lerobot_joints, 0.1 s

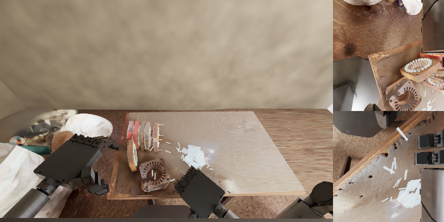R joints 138 -74 -55 86 -66 -80 -68, 236 -123 31, 24 -25 -94, -97 -6 -23, 59, tips -107 -41 149, -133 -102 147, -111 -122 151, -51 -80 42, -34 -101 43. L joints -110 -54 9 127 -112 81 -91, 251 230 228, -8 -12 -99, 91 41 -12, 131, tips -106 20 158, -179 163 137, -155 185 138, -47 84 40, -28 103 41. Torso joints 11. Base. Camera 33 -1 757, 72 0 -70, 0 -100 1
{"right_j1.pos": 138.3, "right_j2.pos": -74.2, "right_j3.pos": -55.1, "right_j4.pos": 85.8, "right_j5.pos": -65.9, "right_j6.pos": -80.4, "right_j7.pos": -68.5, "right_grip.pos": 37, "right_thumb_x.pos": -106.6, "right_thumb_y.pos": -41.2, "right_thumb_z.pos": 149.4, "right_index_x.pos": -132.9, "right_index_y.pos": -101.6, "right_index_z.pos": 147.4, "right_middle_x.pos": -111.3, "right_middle_y.pos": -122.2, "right_middle_z.pos": 150.8, "right_ring_x.pos": -51.3, "right_ring_y.pos": -79.9, "right_ring_z.pos": 42.1, "right_little_x.pos": -34.2, "right_little_y.pos": -100.9, "right_little_z.pos": 42.7, "left_j1.pos": -109.6, "left_j2.pos": -54.3, "left_j3.pos": 8.8, "left_j4.pos": 127.1, "left_j5.pos": -112.4, "left_j6.pos": 81.3, "left_j7.pos": -90.6, "left_grip.pos": 78, "left_thumb_x.pos": -105.9, "left_thumb_y.pos": 20.1, "left_thumb_z.pos": 158.0, "left_index_x.pos": -178.8, "left_index_y.pos": 163.2, "left_index_z.pos": 136.7, "left_middle_x.pos": -155.2, "left_middle_y.pos": 185.0, "left_middle_z.pos": 137.5, "left_ring_x.pos": -47.0, "left_ring_y.pos": 83.8, "left_ring_z.pos": 40.0, "left_little_x.pos": -28.5, "left_little_y.pos": 103.5, "left_little_z.pos": 40.6, "t1.pos": 10.7, "forward.pos": 0.0, "left.pos": 0.0, "turn_left.pos": 0.0}

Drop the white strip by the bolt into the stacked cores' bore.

{"right_j1.pos": 135.1, "right_j2.pos": -76.3, "right_j3.pos": -57.7, "right_j4.pos": 75.3, "right_j5.pos": -72.0, "right_j6.pos": -85.4, "right_j7.pos": -62.2, "right_grip.pos": 37, "right_thumb_x.pos": -106.5, "right_thumb_y.pos": -40.2, "right_thumb_z.pos": 150.1, "right_index_x.pos": -134.9, "right_index_y.pos": -103.5, "right_index_z.pos": 148.3, "right_middle_x.pos": -112.5, "right_middle_y.pos": -123.5, "right_middle_z.pos": 150.9, "right_ring_x.pos": -51.5, "right_ring_y.pos": -80.1, "right_ring_z.pos": 41.6, "right_little_x.pos": -34.3, "right_little_y.pos": -100.9, "right_little_z.pos": 42.5, "left_j1.pos": -109.6, "left_j2.pos": -54.3, "left_j3.pos": 8.8, "left_j4.pos": 127.1, "left_j5.pos": -112.4, "left_j6.pos": 81.3, "left_j7.pos": -90.6, "left_grip.pos": 77, "left_thumb_x.pos": -105.8, "left_thumb_y.pos": 19.9, "left_thumb_z.pos": 158.1, "left_index_x.pos": -179.0, "left_index_y.pos": 163.4, "left_index_z.pos": 136.7, "left_middle_x.pos": -155.5, "left_middle_y.pos": 185.2, "left_middle_z.pos": 137.4, "left_ring_x.pos": -47.0, "left_ring_y.pos": 83.8, "left_ring_z.pos": 40.0, "left_little_x.pos": -28.7, "left_little_y.pos": 103.6, "left_little_z.pos": 40.0, "t1.pos": 10.7, "forward.pos": 0.0, "left.pos": 0.0, "turn_left.pos": 0.0}
